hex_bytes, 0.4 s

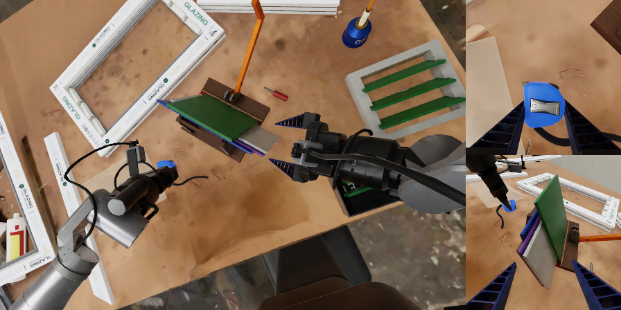R -19 546 72, -88 42 24, 19 -16 97, 82. L -359 669 12, -10 91 40, 97 0 25, 52. Camera 692, -22 97 8, 98 22 0

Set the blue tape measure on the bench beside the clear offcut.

8008008008008008003427F080081E7FC8057FF2ED
